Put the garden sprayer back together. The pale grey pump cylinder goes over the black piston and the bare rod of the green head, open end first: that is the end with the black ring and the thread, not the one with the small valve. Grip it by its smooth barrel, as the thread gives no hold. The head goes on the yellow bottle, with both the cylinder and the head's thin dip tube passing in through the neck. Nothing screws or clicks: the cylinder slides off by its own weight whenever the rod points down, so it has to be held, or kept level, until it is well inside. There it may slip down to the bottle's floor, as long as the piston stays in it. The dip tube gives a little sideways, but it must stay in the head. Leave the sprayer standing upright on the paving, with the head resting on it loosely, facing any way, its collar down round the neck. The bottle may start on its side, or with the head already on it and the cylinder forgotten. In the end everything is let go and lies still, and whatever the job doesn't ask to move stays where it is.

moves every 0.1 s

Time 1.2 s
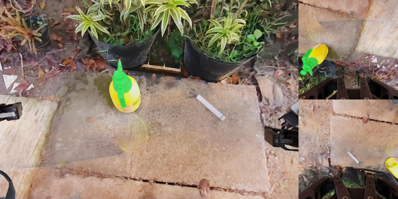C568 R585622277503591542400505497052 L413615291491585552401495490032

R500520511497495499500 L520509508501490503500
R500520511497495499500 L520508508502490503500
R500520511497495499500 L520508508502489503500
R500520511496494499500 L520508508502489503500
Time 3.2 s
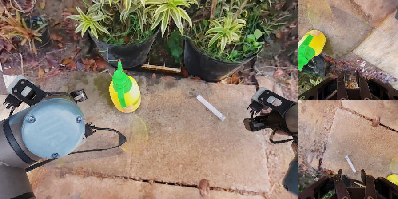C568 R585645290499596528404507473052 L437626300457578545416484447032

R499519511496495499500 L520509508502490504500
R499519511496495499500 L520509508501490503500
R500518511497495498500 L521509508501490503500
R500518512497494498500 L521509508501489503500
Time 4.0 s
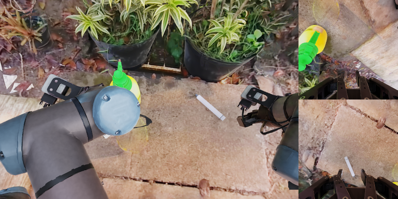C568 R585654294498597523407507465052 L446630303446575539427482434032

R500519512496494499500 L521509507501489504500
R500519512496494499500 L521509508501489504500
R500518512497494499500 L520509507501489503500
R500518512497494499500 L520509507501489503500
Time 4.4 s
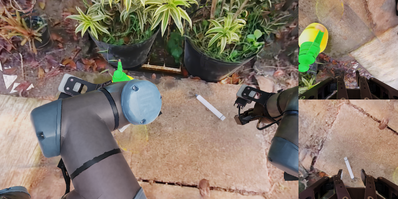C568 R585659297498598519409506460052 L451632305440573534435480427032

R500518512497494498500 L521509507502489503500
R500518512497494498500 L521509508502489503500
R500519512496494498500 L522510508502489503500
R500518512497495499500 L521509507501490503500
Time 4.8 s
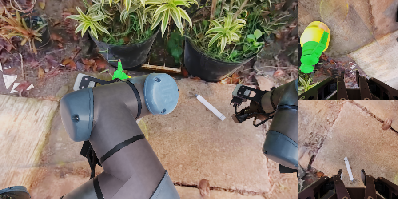C568 R585663300498599516411506455052 L456634306436571529443480421032

R500518512496495499500 L521509507501489503500
R500518512497495499500 L521509507501489504500
R500519512497494499500 L521509508501489504500
R500519512497494499500 L521510508501489504500
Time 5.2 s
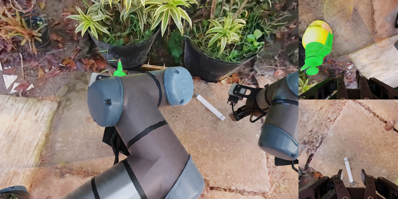C568 R585668303498599513413505451052 L462637308431569524450479416032

R500518512497494499500 L520509508501489503500
R500518512496494499500 L520509507502489503500
R500518512496494498500 L520509507502489503500
R500519512496494498500 L520510507502489503500
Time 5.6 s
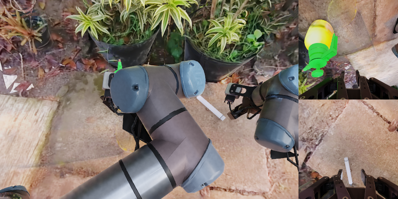C568 R585672305499600510415504447052 L466639309427566518459479411032

R500519512496494498500 L521510508502489503500
R500519511497495499500 L520510508501489503500
R500519511497495499500 L520509508501489503500
R500519511497495499500 L520509507501489504500
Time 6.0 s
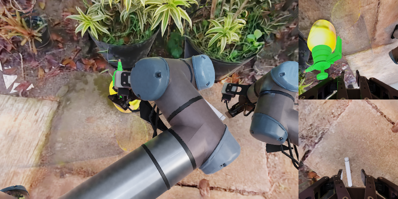C568 R585677308499600507418503443052 L471641311424564512467480408032

R500519511497495499500 L521510507501489504500
R500520512497494499500 L521510507501489504500
R500519511497495499500 L520510507501489503500
R500519511497495499500 L520510507502489503500
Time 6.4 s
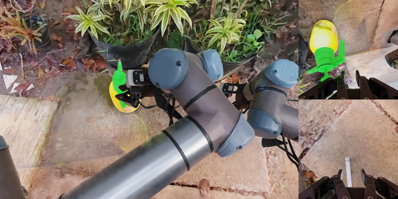C568 R585682310500600504420502440052 L476643312422562506477480405032

R500519510497495499500 L520510508502489503500
R500520510497495499500 L520511508502489503500
R500520510497495499500 L520511508501489503500
R500520510497495499500 L520511507501489503500
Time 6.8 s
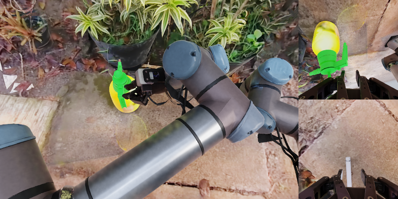C568 R585686312500600501423501437052 L481645314420560500486481403032

R500520509498496499500 L519512507501489503500
R500520508498496499500 L519513507501489503500
R500520507498497499500 L518514507501490504500
R500519506498497499500 L517514506501490503500
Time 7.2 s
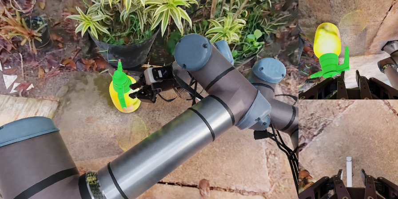C568 R585691314501600500425500434052 L486648316419558493495481402032

R500518505 L516514506501491503500
R500516505 L515513505501491503500
R500515504 L511514504501493502500
R500513503 L507514503501495502500
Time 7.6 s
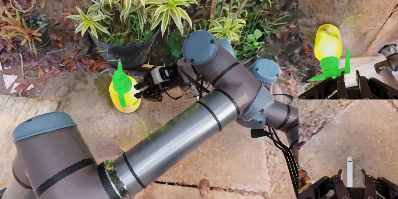C568 R585695315501600499426500433052 L489651317418556488502482402032

R500512501 L504514502501497501500
R500511500 L502514501
R500510500 L501513501
R500509500 L500513501
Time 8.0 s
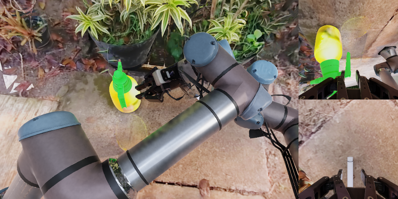C568 R585697315501600499426500433052 L490654317418556487504483402032

R500509500 L499512501500499501500
R500508500 L499511500
R500507500 L499510500
R500507500 L500509500
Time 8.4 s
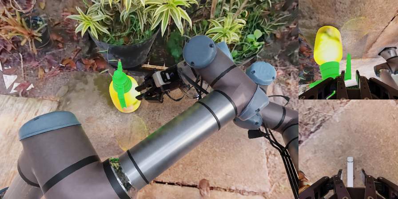C568 R585699315501600499426500433052 L490657317418555487505483402032

R500506500 L500508500
R500506500 L500507500500499500500
R500505500 L500507500
R500505500 L500506500
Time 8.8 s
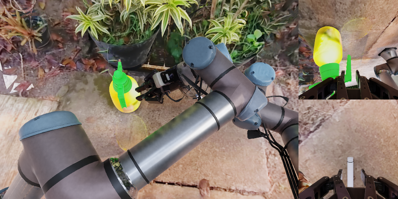C568 R585700315501600499426500433052 L490658317418555486505483402032

R500504500 L500506501
R500504500 L500506501
R500504500 L499506501
R500504500 L499506500
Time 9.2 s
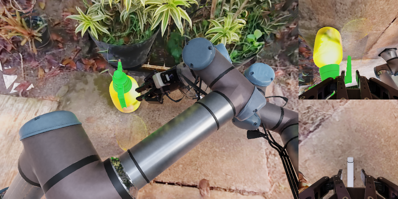C568 R585701316501600499426500433052 L490659317418555486505483402032

R500504500 L499506500
R500504499 L500505500500499500500
R500504499 L500505500
R500504499 L500505500
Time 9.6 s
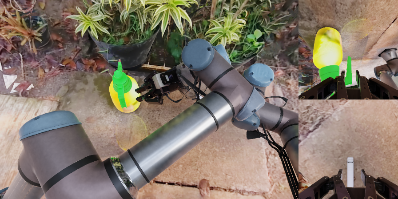C568 R585701315501600499426500433052 L490660317418555486506483402032

R500504500 L500505500
R500503500 L500504500
R500503500 L500503500
R500502500 L500502501
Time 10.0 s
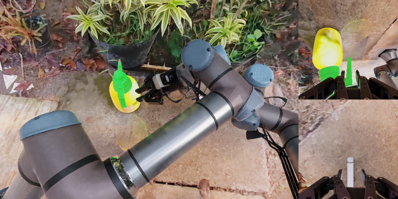C568 R585702315501600499426500433052 L490661317418556485506483402032

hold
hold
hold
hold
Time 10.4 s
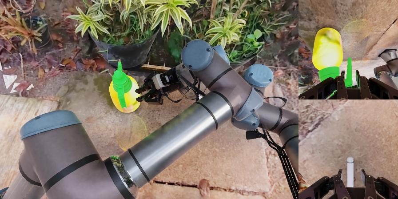C568 R585702315501600498426500433052 L490661317418555485506483402032

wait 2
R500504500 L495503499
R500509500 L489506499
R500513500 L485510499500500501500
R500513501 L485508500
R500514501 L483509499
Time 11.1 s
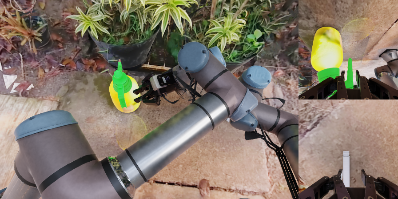C568 R585705315501600498426500433052 L487664317418555485507483402032

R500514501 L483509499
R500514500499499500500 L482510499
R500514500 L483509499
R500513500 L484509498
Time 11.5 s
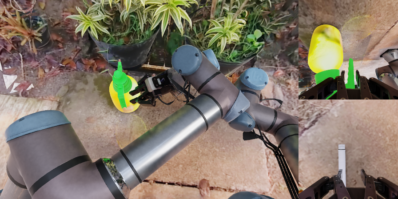C568 R585708316501600498426500433052 L483666317418555485507483402032

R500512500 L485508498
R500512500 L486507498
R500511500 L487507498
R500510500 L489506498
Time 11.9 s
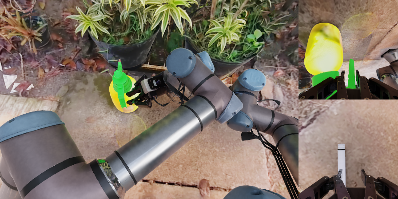C568 R585711316501600498426499432052 L480668317418555485507483402032

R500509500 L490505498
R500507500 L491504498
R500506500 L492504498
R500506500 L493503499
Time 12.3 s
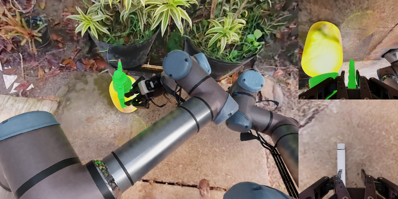C568 R585713316501600498426499432052 L478670316418555485507483402032

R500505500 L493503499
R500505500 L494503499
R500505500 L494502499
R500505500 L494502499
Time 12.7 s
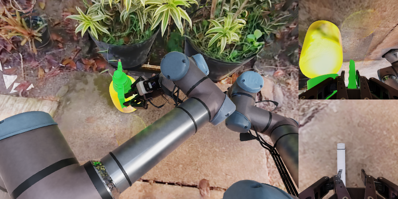C568 R585714316502600498426500432052 L477671316418555485507483402032

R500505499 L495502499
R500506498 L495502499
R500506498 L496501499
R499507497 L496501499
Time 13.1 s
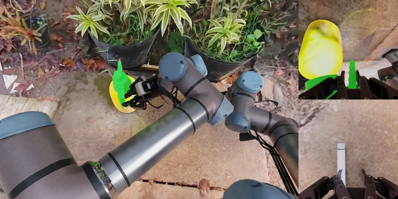C568 R585714316502600499427501432052 L476671316418555485507483402032

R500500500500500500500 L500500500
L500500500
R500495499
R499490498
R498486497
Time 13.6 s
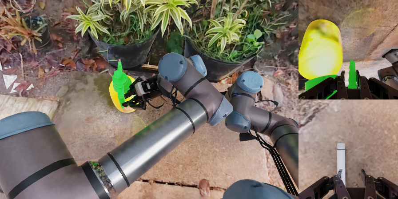C568 R585714316502600498427500432052 L475671316418555485507483402032

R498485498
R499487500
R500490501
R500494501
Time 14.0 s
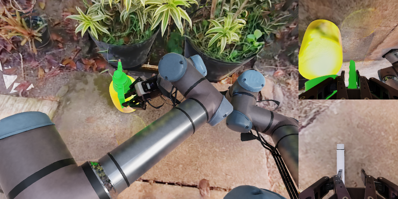C568 R585711316502600498427500432052 L475671316418555485507483402032

R500495501
R500496501
R500497501
R500497501
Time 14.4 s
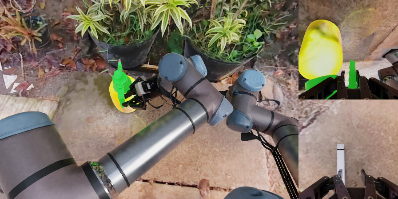C568 R585711316502600498427500432052 L475671316418555485507483402032

R501498501
hold
hold
hold
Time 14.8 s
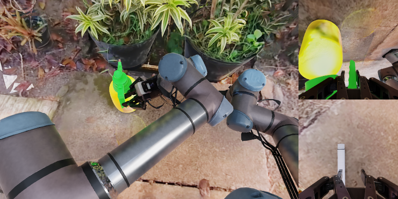C568 R585710316502600499427501432052 L475671316418555485507483402032

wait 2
R501495499
R501490499 L499501500
R506489498 L499501499
R511490498 L498501499
R516494497 L498501499
